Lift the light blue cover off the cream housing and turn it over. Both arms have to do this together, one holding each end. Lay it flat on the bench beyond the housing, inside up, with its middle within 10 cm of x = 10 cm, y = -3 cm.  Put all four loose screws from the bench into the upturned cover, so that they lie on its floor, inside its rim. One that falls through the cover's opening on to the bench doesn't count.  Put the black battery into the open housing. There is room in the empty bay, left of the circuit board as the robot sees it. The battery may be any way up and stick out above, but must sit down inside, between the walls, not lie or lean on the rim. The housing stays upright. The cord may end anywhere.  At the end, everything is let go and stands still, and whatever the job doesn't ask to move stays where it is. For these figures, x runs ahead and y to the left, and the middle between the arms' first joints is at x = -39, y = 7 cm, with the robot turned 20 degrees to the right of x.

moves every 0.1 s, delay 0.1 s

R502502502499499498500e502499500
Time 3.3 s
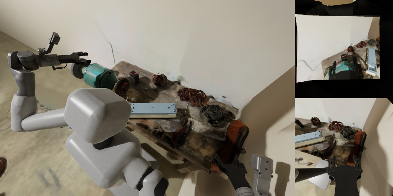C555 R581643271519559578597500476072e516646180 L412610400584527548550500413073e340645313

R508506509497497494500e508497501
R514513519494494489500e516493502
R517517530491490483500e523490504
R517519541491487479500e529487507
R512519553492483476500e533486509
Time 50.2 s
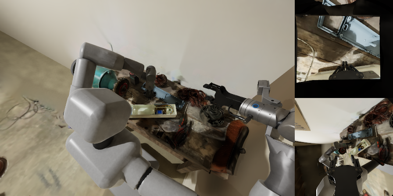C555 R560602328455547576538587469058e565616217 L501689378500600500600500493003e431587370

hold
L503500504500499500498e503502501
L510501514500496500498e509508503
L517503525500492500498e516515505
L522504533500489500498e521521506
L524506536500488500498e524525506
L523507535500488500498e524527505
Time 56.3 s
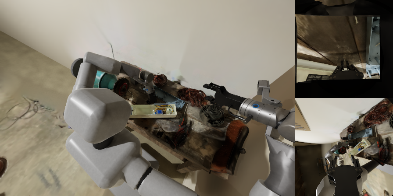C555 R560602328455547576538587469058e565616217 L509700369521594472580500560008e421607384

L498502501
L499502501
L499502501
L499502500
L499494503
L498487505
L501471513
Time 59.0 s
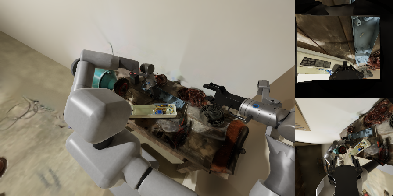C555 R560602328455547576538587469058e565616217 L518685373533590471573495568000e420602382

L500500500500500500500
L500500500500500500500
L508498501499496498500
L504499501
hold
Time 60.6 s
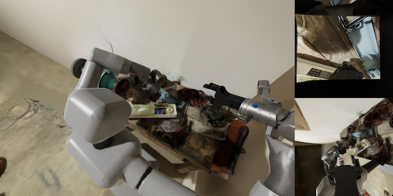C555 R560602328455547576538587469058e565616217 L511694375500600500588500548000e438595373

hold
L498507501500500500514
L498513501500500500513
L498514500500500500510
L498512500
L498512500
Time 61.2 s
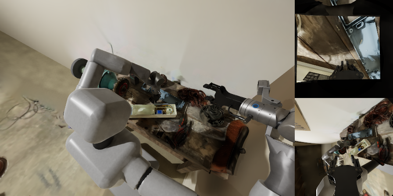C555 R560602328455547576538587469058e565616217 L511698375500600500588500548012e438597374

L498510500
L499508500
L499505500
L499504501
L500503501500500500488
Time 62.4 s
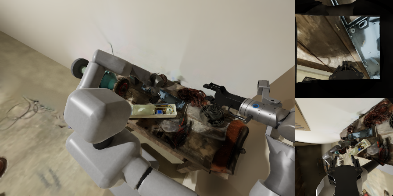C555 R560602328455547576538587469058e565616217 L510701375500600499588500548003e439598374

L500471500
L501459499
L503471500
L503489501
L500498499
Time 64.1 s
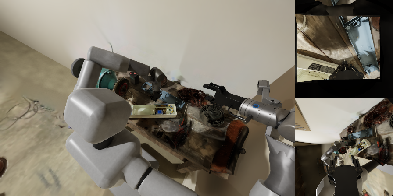C555 R560602328455547576538587469058e565616217 L513689374504600498587498550003e436593372

L528498496495489489498e500504502
L532496497494487488498e501505503
L534494500495485487498e500505503
L535492503495483487498e500505503
L534491507494482487498e500505503
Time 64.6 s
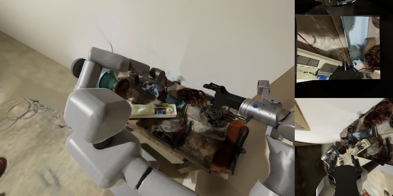C555 R560602328455547576538587469058e565616217 L530686371529595491570485570003e436595373

L532490512494480488498e500506504
L528490518494478489498e499506504
L524491521495476490498e499506504
L518494526495475493498e499506504
L512497526495476495498e500507504
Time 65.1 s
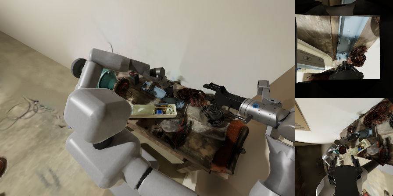C555 R560602328455547576538587469058e565616217 L545681379551586497533484593003e436597375

L505500529495475497498e499507504
L498503528495475499498e499507504
L493506527495476501498e499507504
L488508524495478504498e500507504
L483511521494479505498e500507503
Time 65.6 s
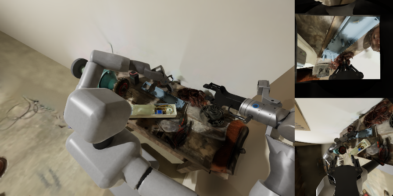C555 R560602328455547576538587469058e565616217 L546681392551585512488493599003e435600377

L480512517494481506498e499506503
L476513513495483508498e499506503
L477512509495485508498e499506503
L477512505495487508498e500506503
L477511503495489508498e500505502
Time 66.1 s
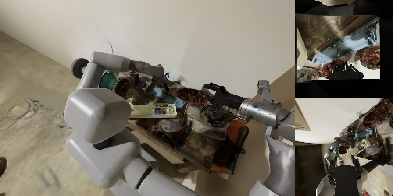C555 R560602328455547576538587469058e565616217 L535687399535592517457500590003e435603378

L479509501495491508498e500505502
L481508500496492508498e500505502
L484507499496494506498e500504502
L487505499497496505498e499503501
L489504500498497504498e500502501
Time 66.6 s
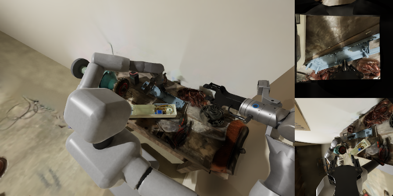C555 R560602328455547576538587469058e565616217 L525691398520597513444501583003e435605379

L494503499e500501501
L497502501e500501500
L498502501
L498502501
L498502501
L498502501
L498502501
hold
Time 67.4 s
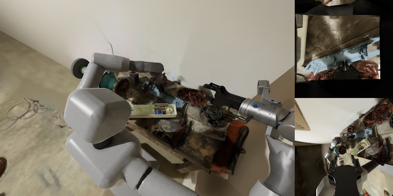C555 R560602328455547576538587469058e565616217 L523692398518598512443501582003e434605380

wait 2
L500506500
L500512500
L500515499
L500515498
L501511498
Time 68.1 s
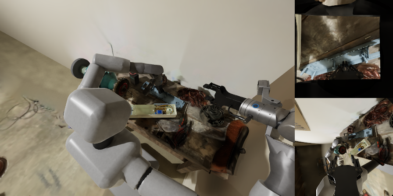C555 R560602328455547576538587469058e565616217 L523696399517598512443500582003e435607380

L501505498499500500514
L501501499500500500514
L501500499500500500511
hold
hold
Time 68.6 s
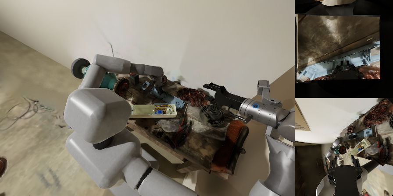C555 R560602328455547576538587469058e565616217 L523698398517598512443500582016e435608380

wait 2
L501475500500500500510
L501451500500500500510
L503460504501500498507
L503485503
hold
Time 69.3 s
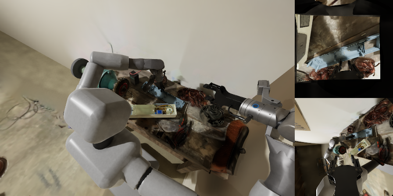C555 R560602328455547576538587469058e565616217 L523686398517598512443500582025e434602378

hold
hold
L489502501499497502500e496497500
L463506505498491507500e485492501
L442508510497486511500e476488501
L449506508497488509500e479490501
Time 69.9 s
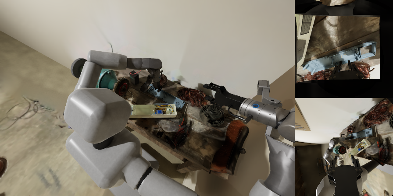C555 R560602328455547576538587469058e565616217 L516687399512599510438499578026e431601379

L476502505499495504500e489495500
L494500501
hold
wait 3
L493502502499495500500e495500501
L477506504495484501500e484501504
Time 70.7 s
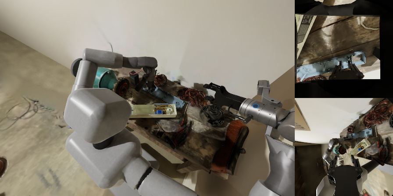C555 R560602328455547576538587469058e565616217 L504689400504600508430496572026e426599379

L463508504493476502500e475502505
L467507503494480502500e477502504
L484503500497492501500e489501502
L496501500
hold
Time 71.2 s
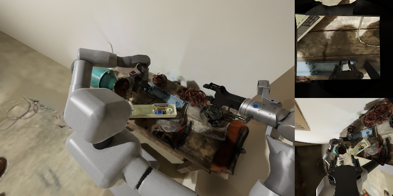C555 R560602328455547576538587469058e565616217 L492692401500600500413500550026e418600381

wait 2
L501506501
L501512501
L500515500
L500515501
L500514500
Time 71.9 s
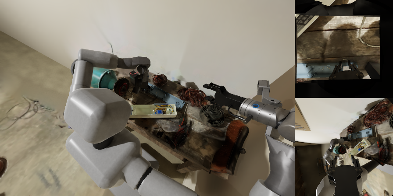C555 R560602328455547576538587469058e565616217 L492696402500600500414500550026e418601382

L500513500
L500509500
L500507500
L501504500e499507503
L501503500e499507503
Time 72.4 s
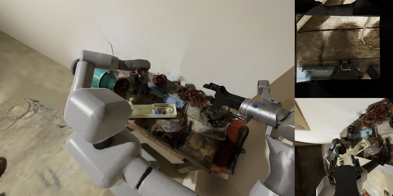C555 R560602328455547576538587469058e565616217 L492700402500600500414500550026e419604383

L500503499500499500489
L500504499500499500489
L499504499499500501488
L499504500499500501494
L499504500500500500485
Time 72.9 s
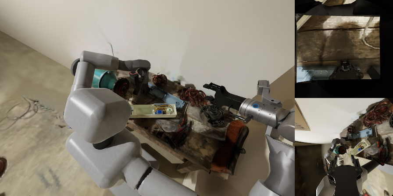C555 R560602328455547576538587469058e565616217 L492701402500600500413500550015e419605383

L499504500500500500485
L498504499500500501486
L498504499
L498504499
L498496499
L498488499
L500471500
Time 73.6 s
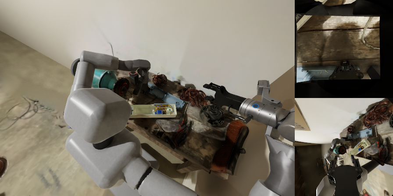C555 R560602328455547576538587469058e565616217 L492700402500600500413500550015e418604383

L501459501
L503472502
L503490503
hold
hold
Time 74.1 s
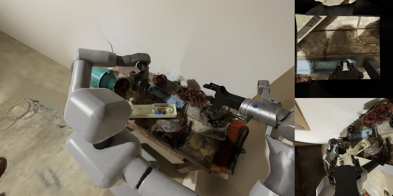C555 R560602328455547576538587469058e565616217 L492689402500600500413500550015e417600381

L505500502e505500500
L516500505500502500490e519502498
L530501506500505501490e534504496
L541502506500506500490e545507493
L544503502500507500490e547509490
L539503499500506500490e540509490
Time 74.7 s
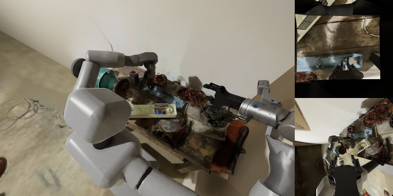C555 R560602328455547576538587469058e565616217 L505689404499600500417499557015e430601379

L527502498500504499490e526507492
L511501500e510503497
L502501501
hold
hold
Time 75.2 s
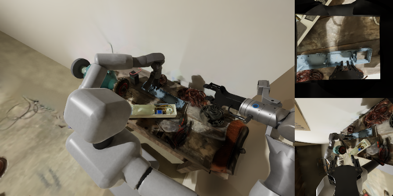C555 R560602328455547576538587469058e565616217 L513689403500600500420500560015e440604376

hold
L500506500
L500512500
L500516499
L499516499
L499515499
L499514499
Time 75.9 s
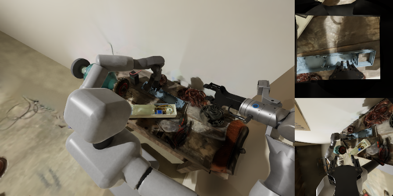C555 R560602328455547576538587469058e565616217 L514695404500600501420500561015e441606377

L499510499
L499505499499500500514
L500502499500500500508
L500500500500500500506
hold
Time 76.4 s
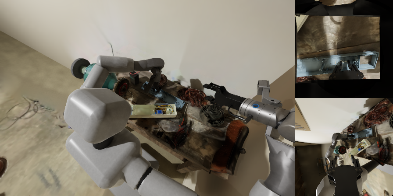C555 R560602328455547576538587469058e565616217 L514699403500600500420500561023e441607378

hold
hold
L500479500
L500458500
L502467503
L502488503
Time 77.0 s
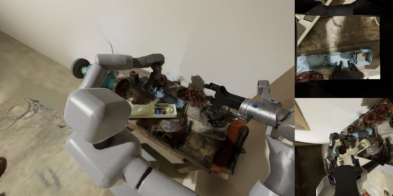C555 R560602328455547576538587469058e565616217 L513690403500600499420500560023e440604376

hold
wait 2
L504500494500498500500e502499498
L513499480500495499500e506496495
L521500463500492499500e510492491
L524500451500490499500e513490487
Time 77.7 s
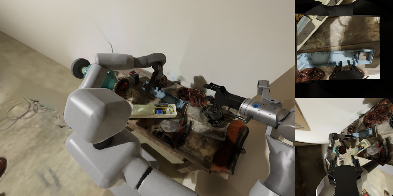C555 R560602328455547576538587469058e565616217 L517688398501600500417501555023e442602375

L519501449500490501500e514489486
L511501456500492502500e511491488
L505501471500495501500e506494492
L501500488e502497497
L500500497
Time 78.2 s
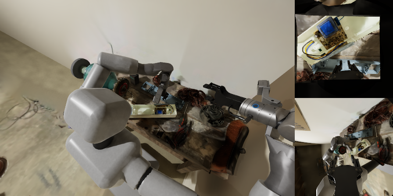C555 R560602328455547576538587469058e565616217 L523689379500600500409500542023e447598370

hold
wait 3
L500505499501500500507
L500511499501500500507
L499515497500500501505
L498517497
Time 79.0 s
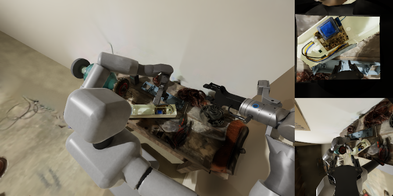C555 R560602328455547576538587469058e565616217 L524691378501600501409500542029e447598370

L498517497
L498516498
L498514498
L499513499
L499511499e500510505
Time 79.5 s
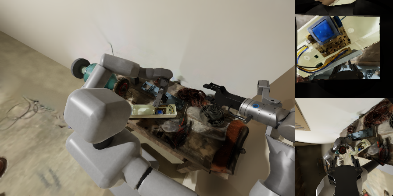C555 R560602328455547576538587469058e565616217 L524698377500600500409500542030e448601370

L499508500e499509506
L500504499499500500493
L500503499499500500493
L499503499500500500487
L499504500500500500490
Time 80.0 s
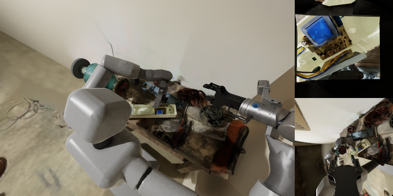C555 R560602328455547576538587469058e565616217 L524700377501600500409500542022e448604372

L498504500500500501490
L498504500500500501494
L498504500500500501486
L498504500500500501486
L498504500500500501487
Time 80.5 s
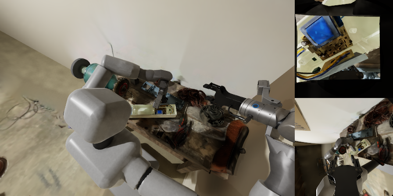C555 R560602328455547576538587469058e565616217 L524701377501600500409501542014e448604372

L498504500
L498504500
L498496500
L497487500
L499470500
L501459500
L502473501
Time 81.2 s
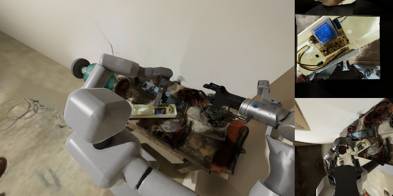C555 R560602328455547576538587469058e565616217 L523693377499600500409499542014e447601371

L502490502
hold
hold
L498502514499497500490e499503502
L493507545499492500490e498509507
L485511571500488500490e497515510
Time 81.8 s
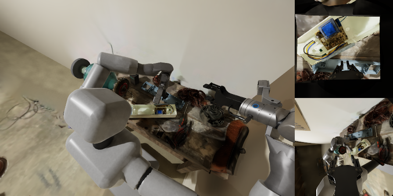C555 R560602328455547576538587469058e565616217 L523689381500600500408500540014e446599371

L484510562501489500490e497513509
L491506530501494500490e499506504
L498502506
hold
hold
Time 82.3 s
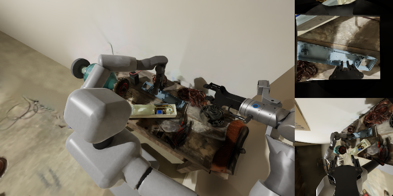C555 R560602328455547576538587469058e565616217 L519692400500600500404500529014e445603373

hold
L500507500
L500513500
L499516500
L499516499
L499513499e499512506
L499507499500500501514e498509505
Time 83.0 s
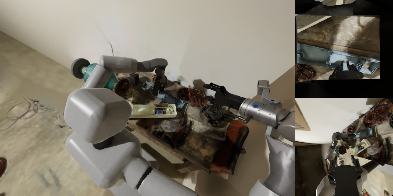C555 R560602328455547576538587469058e565616217 L519697400500600501404500529014e446605374

L500502497499500500508
L500501498499500500505
hold
hold
hold
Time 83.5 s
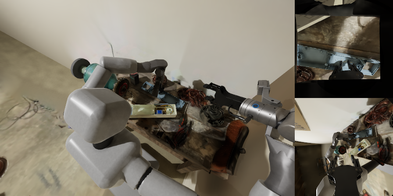C555 R560602328455547576538587469058e565616217 L519698400500600500404500529022e445606375

L500483500
L500465500
L493455516508502497512
L484455530515504495512
L477456534517505495519
L476456533517505496513
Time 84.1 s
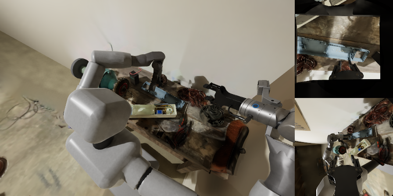C555 R560602328455547576538587469058e565616217 L514681408504599513406499533034e437597374

L476456532516504496519
L477457532516504495513
L477457532517504495519
L476457532517505496513
L477457532516505496513e459499501
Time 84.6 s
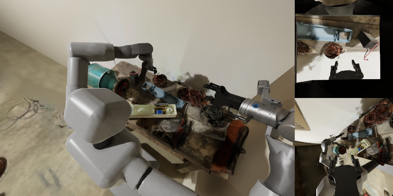C555 R560602328455547576538587469058e565616217 L502659425514589542408495540062e418586372

L476458532516504495507e458505504
L488476515508503496500
L498493501
L502500498
hold
